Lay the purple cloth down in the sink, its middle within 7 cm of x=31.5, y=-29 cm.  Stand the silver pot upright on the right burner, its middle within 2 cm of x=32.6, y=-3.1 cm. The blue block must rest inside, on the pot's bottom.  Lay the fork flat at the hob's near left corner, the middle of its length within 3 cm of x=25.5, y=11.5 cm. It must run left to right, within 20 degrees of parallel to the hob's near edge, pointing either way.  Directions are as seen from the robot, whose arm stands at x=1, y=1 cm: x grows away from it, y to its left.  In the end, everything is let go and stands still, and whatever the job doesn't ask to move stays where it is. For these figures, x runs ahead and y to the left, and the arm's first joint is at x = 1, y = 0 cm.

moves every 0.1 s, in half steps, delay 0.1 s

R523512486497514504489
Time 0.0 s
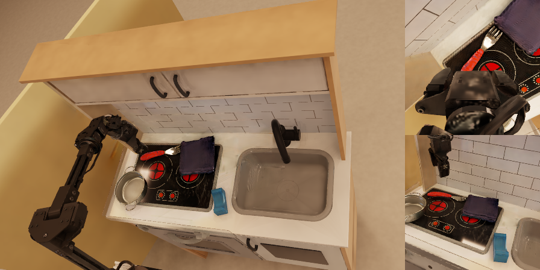C553 R378687373503598519438487577056

R545528475495528505489
R560532468491534505494
R562534468493534507500
R560532470495536505500
R560532470493536505500
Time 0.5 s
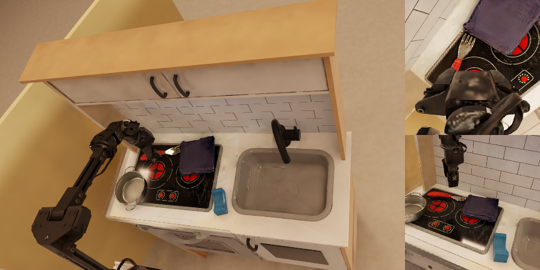C553 R390693366503599511460491591046

R560532470493536505500
R560536470493536503500
R536526482496522501500
R531524485496520501500
R532528481493522503500
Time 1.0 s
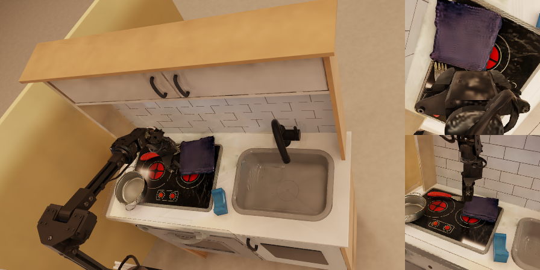C553 R402697360503600507482493598046

R534530480493522503500
R522524488496514501500
R516520493498512502500
R516520491496512501500
R518520489496512501500
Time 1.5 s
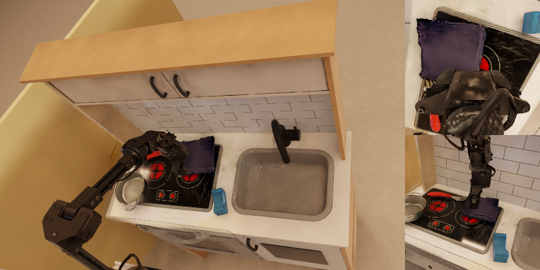C553 R408701357502600503496497600046

R516520491496510499500
R514520492496508499500
R512518492498508500500
R512518492498508502500
R512518492498508502500
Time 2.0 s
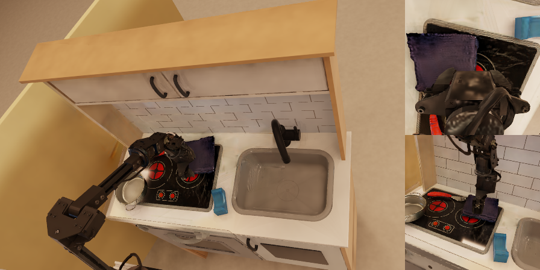C553 R411702355501600501502498600046

R507514495
R502512498
R500512498
R500512498
R500512500
R500510500
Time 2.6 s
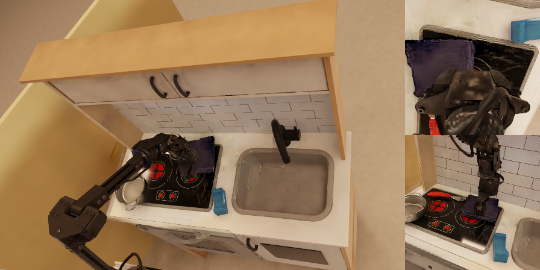C553 R412704355501600501504499600046

R498508500
R498504500
hold
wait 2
R500522500
R500544500
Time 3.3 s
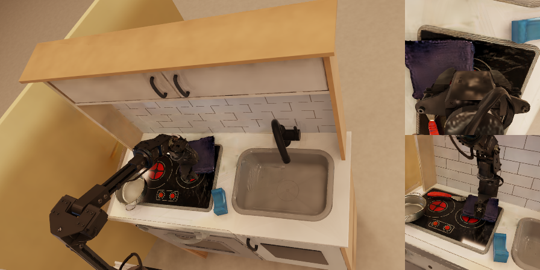C553 R412705355502600502505498600046

R498536498
R498518498
R498506500498500500460
R498504498498500500460
R498504498498498502468
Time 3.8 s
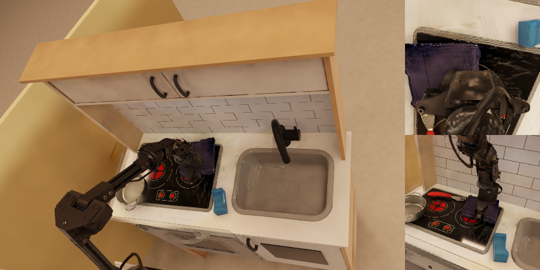C553 R412710355502600502506498600011

R499506496498498502487
R499504496498500502491
R498504498498500500491
R498502498498498500491
R511458498
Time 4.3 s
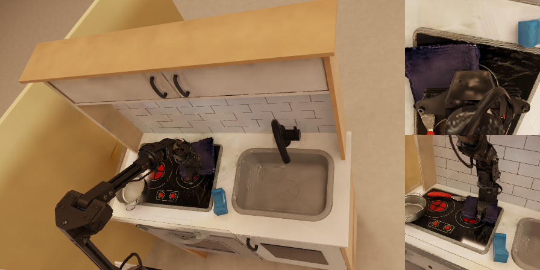C553 R412710355501600500506500600009

R526412501
R523428506
R518456513511502494491
R507482505507500497491
R505486505
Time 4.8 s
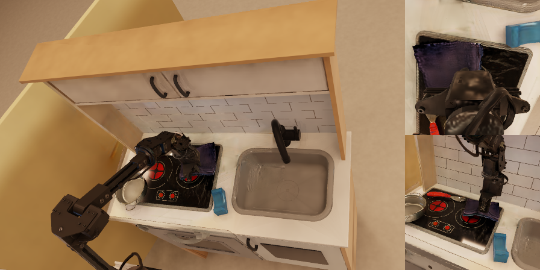C553 R414703354500600497506503600009

R505486505
R505486505
R505488505
R504490503
R502494502
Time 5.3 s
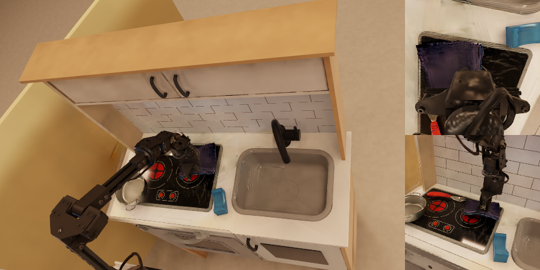C553 R415701354500600499506501600009

hold
hold
hold
hold
R513460494500484500491
R526422488500468500491
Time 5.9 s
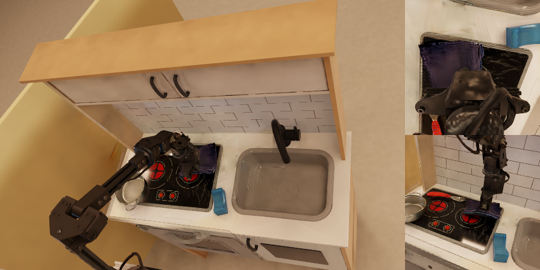C553 R416696353500600498496502600009

R539404489502466498491
R543406487502466498491
R549430484504470499491
R556450481506472499491
R561474476507470497491
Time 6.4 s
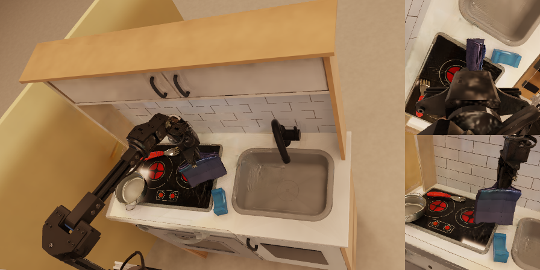C553 R428678349502600501462500592009

R565488479509468497491
R565498477509470497491
R567504479509470497491
R564512481509470497491
R562520483507472497491
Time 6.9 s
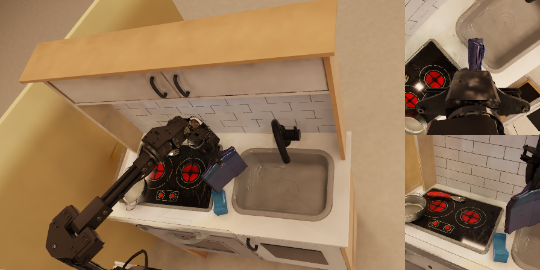C553 R441675344505599510435496576009

R549532484504478499491
R539540487504484499491
R526560490502482498491
R519576493502480500491
R509570494499484504491
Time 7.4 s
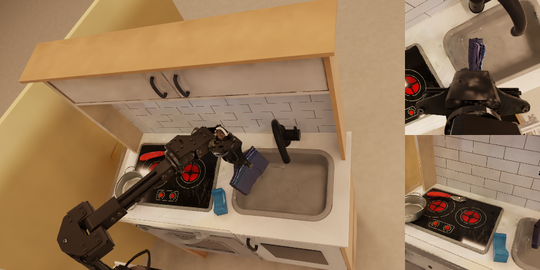C553 R451684343508598517420497560009

R512570490500484502491
R518574491500478498491
R518576489500482500491
R528572481499492504491
R541564475
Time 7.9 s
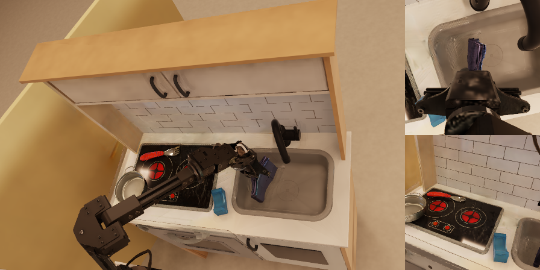C553 R457700340507598518411498545009

R545558473497504506491
R547560478499504504491
R548562482
R542564483
R524546488499504504491
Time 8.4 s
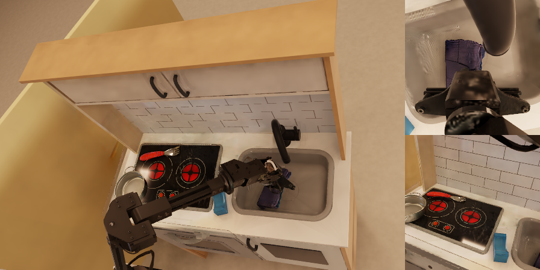C553 R468712335506598517411497546009

R517540493
R517540497
R514540498
R513536496
R511530498
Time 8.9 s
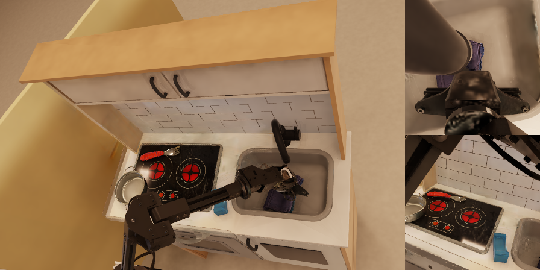C553 R472718334506598517411497546009

R508526499
R506526499
R506524499
R506522499
R504522499
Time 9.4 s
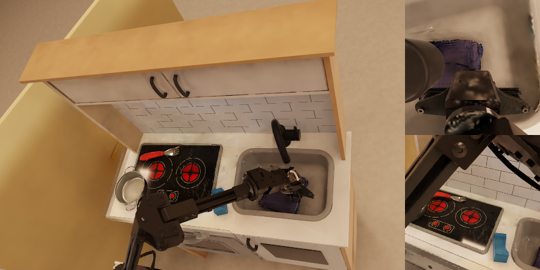C553 R475721334506598517411497546009

R502518498500502502519
R500512500500502502519
R498510500500500502515
R498510500
R498510500
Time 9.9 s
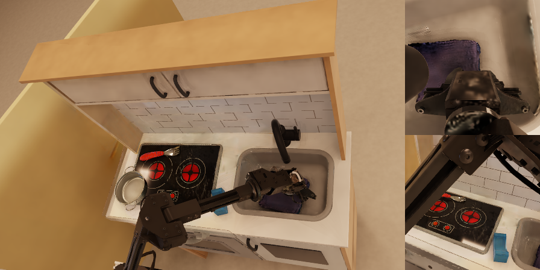C553 R475723334506598517411497546027

R496510499
R498508500
R500504500
hold
hold
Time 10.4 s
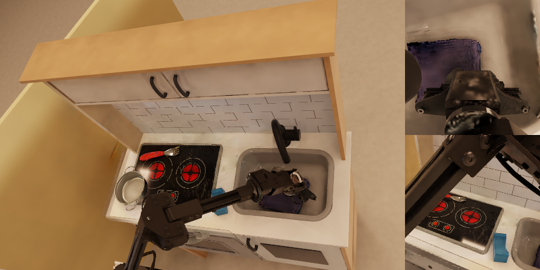C553 R475724334505598517412497546027

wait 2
R465474504498492502508
R430444504495486503508
R413424509495482503505
R412416517496478499500
R416432516494478501500
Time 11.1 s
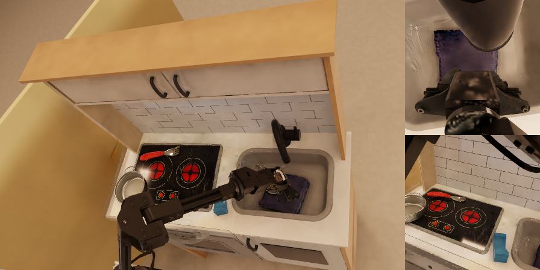C553 R460712335501599516408495539035

R422446515496480501500
R429456512496484501500
R427464511494484501500
R425470513494482501500
R423474513495484503500
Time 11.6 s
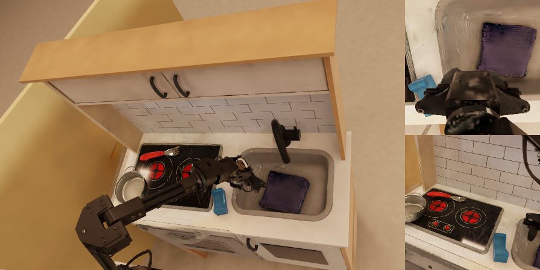C553 R445704337498599513404494528035

R420480514496484501500
R420486514496484501500
R418490516496482501500
R420492516496482501500
R420494514495482503500
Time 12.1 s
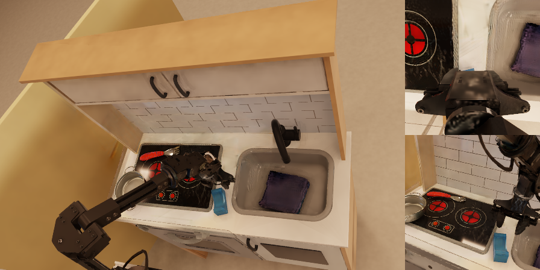C553 R425702341493599509402491516035

R420494514496482501500
R420496514496484501500
R418496516497484504500
R420496514497482504500
R421496512497482504500
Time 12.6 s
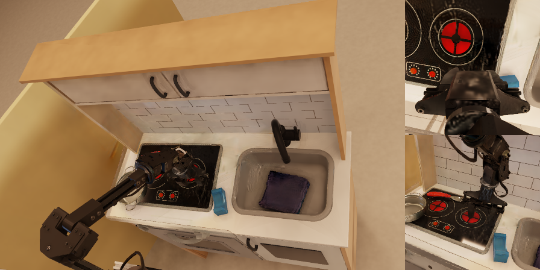C553 R408702345490599505401489505035

R416496514497484504500
R416496514497484504500
R416496514497482504500
R417496512497484504500
R423496509497484504500
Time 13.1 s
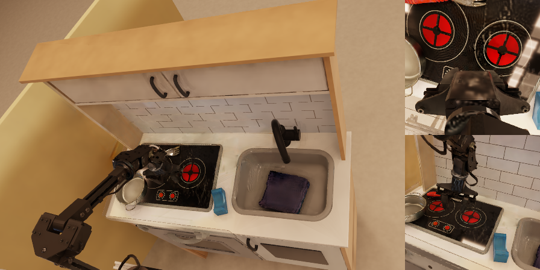C553 R389702350486599503401486494035

R446496505497488504500
R457498503497490504500
R459500503498492502500
R459500501498492502500
R465498502498492502500
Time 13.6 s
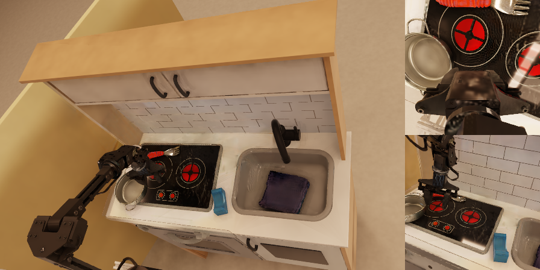C553 R380701351484599501402484488035

R471498503498494502500
R475500502
R478502498
R478500500496496501500
R480500500
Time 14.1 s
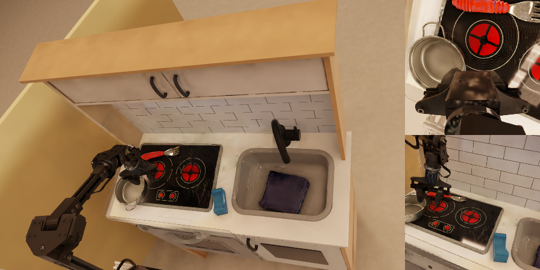C553 R376701352483599500402483486035

R480502498498496502500
R486502498
R492500499
R494500497
R494500497
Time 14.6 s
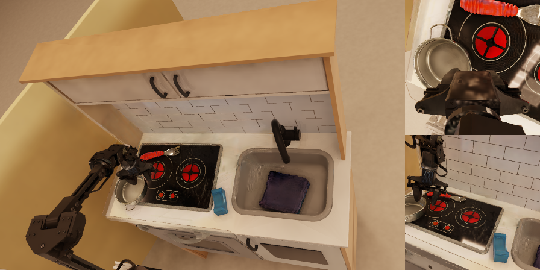C553 R374701352482598500403482485035

R494500499
R494500499
R496500497
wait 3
R494524499
R492544499
R492546497
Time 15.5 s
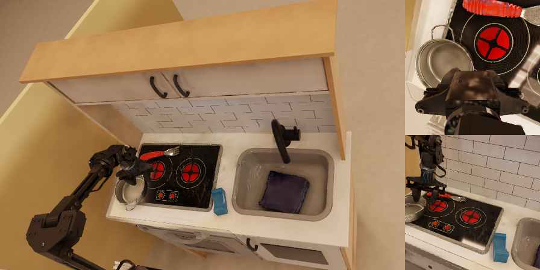C553 R373704353482598501403482485035

R495532493
R497518495
R498508498500500500465
R498504498500498500465
R501504496500498500479
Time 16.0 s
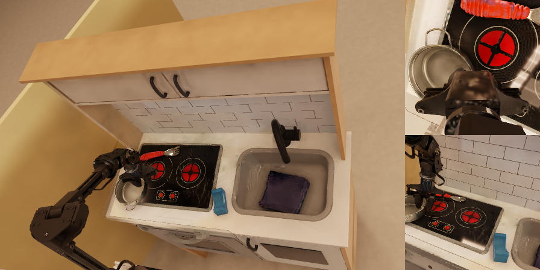C553 R372708353481598500403482484006

R503504496500500498494
R503504496498500498494
R501504496498500500494
R509476497
R518446499
R516456503
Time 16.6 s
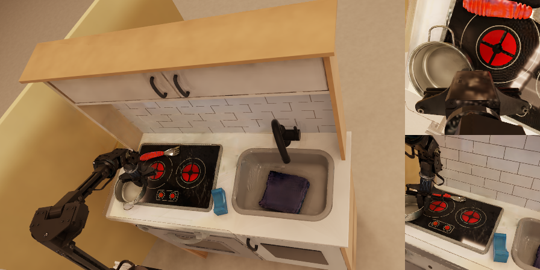C553 R371706350481598494403480484006

R511474508506502499494
R506486509506502499494
R506488509
R505488507
R505488507
R505490507
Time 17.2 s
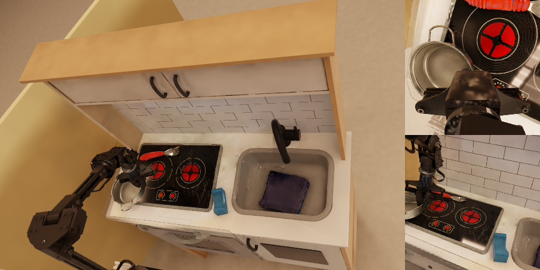C553 R372704351481598497403480485006

R503494505
hold
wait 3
R530500505
R559502510
R577504512
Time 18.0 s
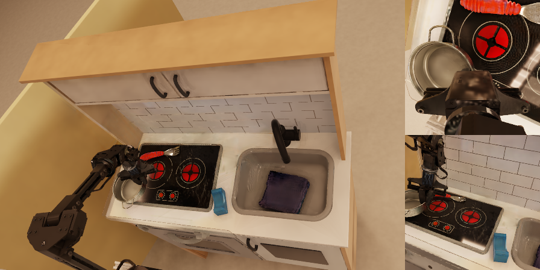C553 R378702352481598499403481484006

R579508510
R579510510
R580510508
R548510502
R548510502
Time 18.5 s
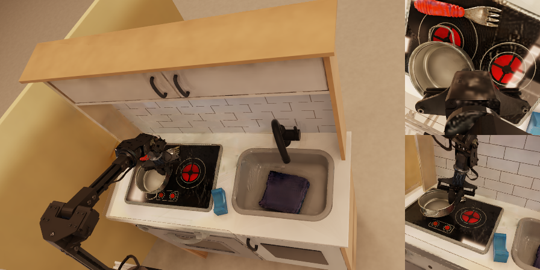C553 R396701355482598501403482486001

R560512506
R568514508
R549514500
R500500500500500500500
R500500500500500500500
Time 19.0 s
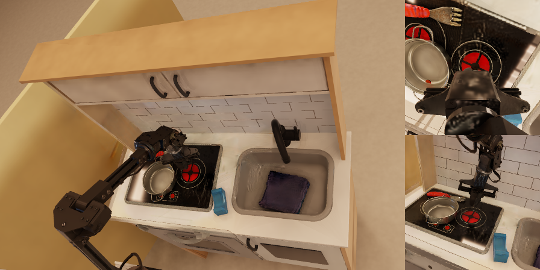C553 R406702357482598501402482487000

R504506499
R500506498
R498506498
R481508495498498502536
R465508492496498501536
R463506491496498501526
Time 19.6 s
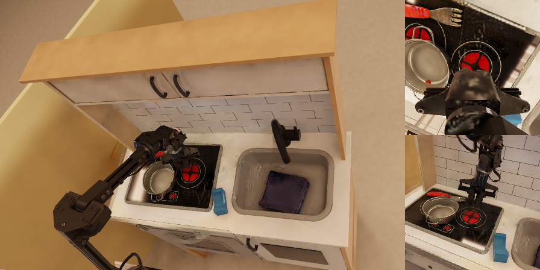C553 R405701357482598501402483487029

R463506493498498502507
R468506494
R474506495498498502500
R476506496
R476506496
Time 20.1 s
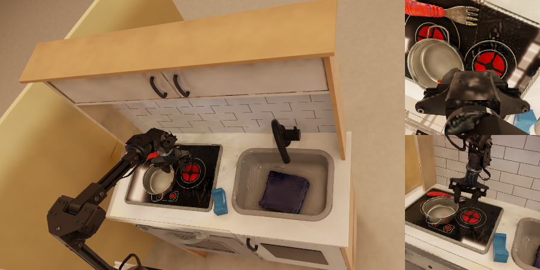C553 R399701356482598499403482487035

R477506494
R476506496
R482506497
R488506498
R492506499
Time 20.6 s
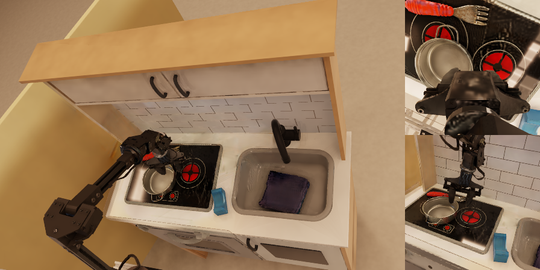C553 R397701356482598498403482486035

R494506499
R492506497
R494506497
R496504499
R496502499
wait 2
